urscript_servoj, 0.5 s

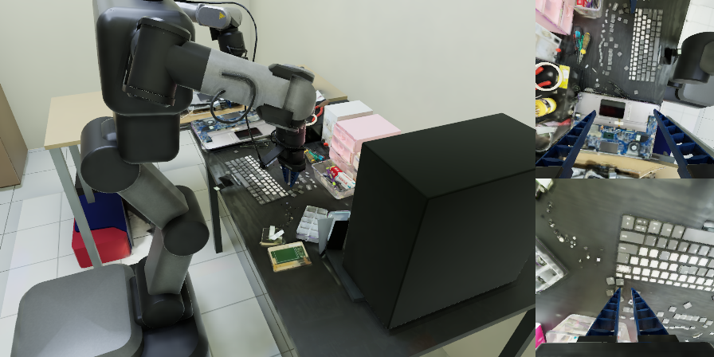R joints -74 -35 89 -83 108 -64 -38, 360 -66 34, 1 0 -100, -33 94 0, 18. L joints -25 80 -24 -120 -91 -72 -54, 308 253 195, 8 -31 -95, -97 -26 0, 101. Camera -76 -990 774, 30 76 -58, 93 -36 0
servoj([-1.2871, -0.6103, 1.5509, -1.4465, 1.8765, -1.1230, -0.6672]) # right
rq_move(208) # right
servoj([-0.4331, 1.3996, -0.4161, -2.0998, -1.5879, -1.2521, -0.9386]) # left
rq_move(0) # left

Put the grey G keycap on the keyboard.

servoj([-1.2759, -0.6166, 1.5538, -1.4189, 1.8742, -1.1090, -0.6946]) # right
rq_move(206) # right
